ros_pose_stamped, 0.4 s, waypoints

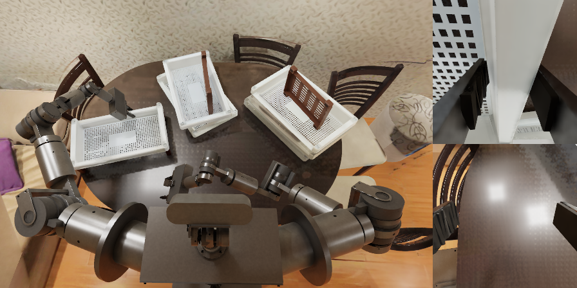R 219 234 198, 10 66 -75, 99 -14 0, 80. L 702 504 86, 11 -36 -93, 96 26 1, 30. Camera -126 -25 1325, 45 2 -89, 2 -100 -2
right_pose: {position: {x: 0.2186, y: 0.2340, z: 0.1982}, orientation: {x: -0.705, y: -0.613, z: -0.270, w: 0.233}}
right_gripper: {position: 0.0801}
left_pose: {position: {x: 0.7018, y: 0.5038, z: 0.0860}, orientation: {x: 0.596, y: 0.780, z: -0.110, w: 0.156}}
left_gripper: {position: 0.0301}

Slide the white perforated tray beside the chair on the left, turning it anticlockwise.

right_pose: {position: {x: 0.2186, y: 0.2341, z: 0.1982}, orientation: {x: -0.705, y: -0.613, z: -0.271, w: 0.233}}
right_gripper: {position: 0.0803}
left_pose: {position: {x: 0.7068, y: 0.5807, z: 0.0865}, orientation: {x: 0.401, y: 0.896, z: -0.071, w: 0.178}}
left_gripper: {position: 0.0000}
